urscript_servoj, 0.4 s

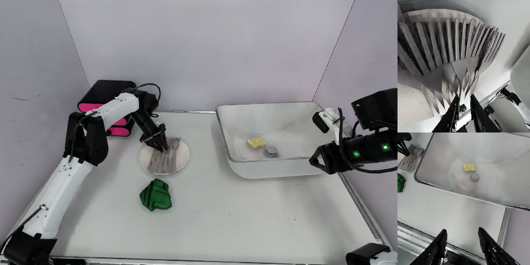R joints 22 55 68 -68 0 -1, 218 -316 261, 53 21 -82, 38 -93 0, 50. L joints -19 156 146 -83 33 -21, 444 151 49, -21 -50 -84, 9 -86 50, 17. Camera -166 4 677, 75 1 -66, 3 -100 2
servoj([0.3791, 0.9634, 1.1850, -1.1839, -0.0005, -0.0087]) # right
rq_move(116) # right
servoj([-0.3323, 2.7276, 2.5544, -1.4541, 0.5716, -0.3586]) # left
rq_move(207) # left

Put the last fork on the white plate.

servoj([-0.3280, 2.6103, 2.4437, -1.4763, 0.5633, -0.3413]) # left
rq_move(206) # left
